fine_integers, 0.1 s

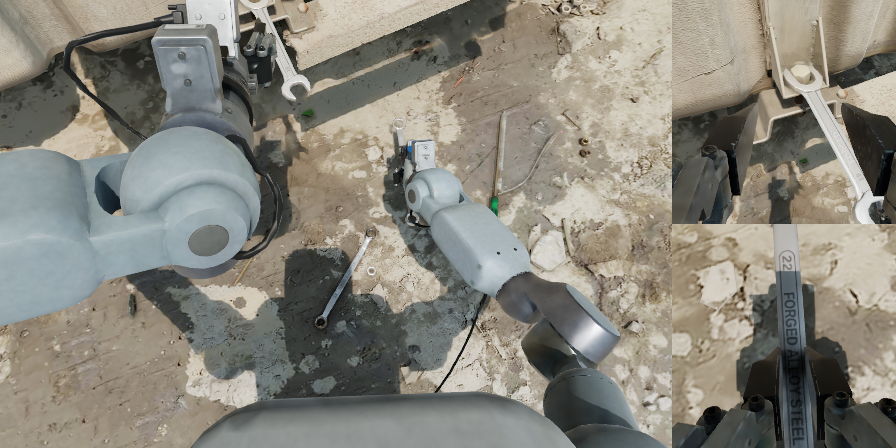R 667 -175 63, 58 3 -82, 4 -100 -1, 14. L 520 110 725, 90 1 -43, 1 -100 0, 50. Camera 101 13 1185, 36 -1 -93, -4 -100 0
66682,-17539,6295,-29756,-536,-9458,1412,52011,11047,72535,-26487,-76,-16812,4954

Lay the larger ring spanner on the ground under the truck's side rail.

68307,-17293,4588,-29880,-597,-9355,0,52013,11073,72562,-26492,-81,-16807,4964
